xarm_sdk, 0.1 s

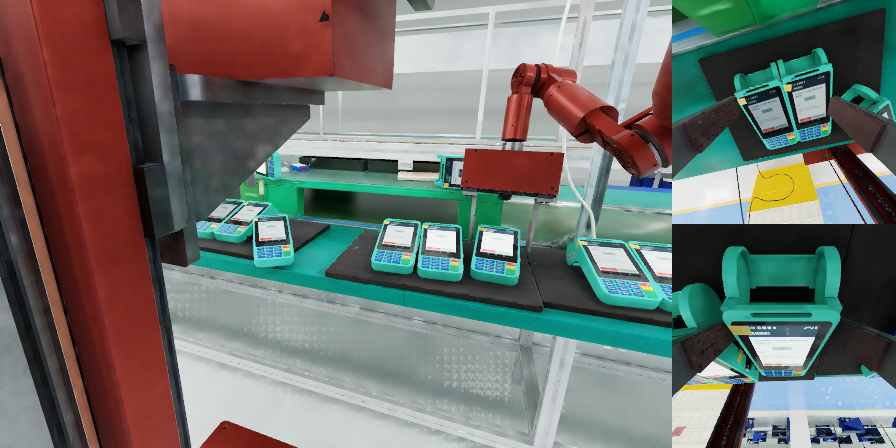R 393 -294 50, -23 2 -97, -4 -100 -1, 94. L 386 299 129, 11 -3 -99, -25 -97 0, 94. Camera -317 -246 284, 88 36 -30, 38 -93 0
right.set_servo_cartesian([393.0, -294.4, 49.6, -179.5, 13.1, -2.2])
right.set_gripper_position(850)
left.set_servo_cartesian([386.4, 298.9, 129.2, 179.8, -6.5, -14.3])
left.set_gripper_position(849)

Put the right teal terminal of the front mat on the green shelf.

right.set_servo_cartesian([392.5, -294.2, 47.4, -179.4, 13.1, -2.1])
right.set_gripper_position(494)
left.set_servo_cartesian([378.0, 235.2, 137.6, 179.9, -9.7, -24.3])
